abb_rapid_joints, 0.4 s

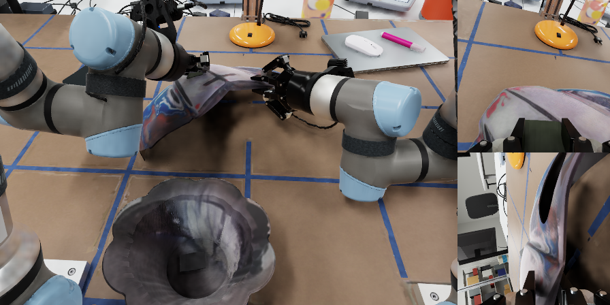R joints 99 -45 134 -245 -57 84, 507 -15 87, 67 66 -34, -33 -15 -93, 22. L joints -98 -115 -139 36 82 -14, 531 127 104, 76 -24 -60, -10 -96 26, 38. Camera -68 11 481, 68 5 -73, 6 -100 -1
T_ROB_R: MoveAbsJ [98.7,-45.4,133.9,-245.5,-56.7,84.0], vmax, fine, tool0;
T_ROB_R: g_MoveTo 21.9;
T_ROB_L: MoveAbsJ [-98.4,-115.1,-139.2,36.5,81.7,-13.7], vmax, fine, tool0;
T_ROB_L: g_MoveTo 37.6;

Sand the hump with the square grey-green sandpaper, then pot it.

T_ROB_R: g_MoveTo 0.3;
T_ROB_L: MoveAbsJ [-102.0,-112.8,-135.3,26.9,86.8,-14.2], vmax, fine, tool0;
T_ROB_L: g_MoveTo 0.3;
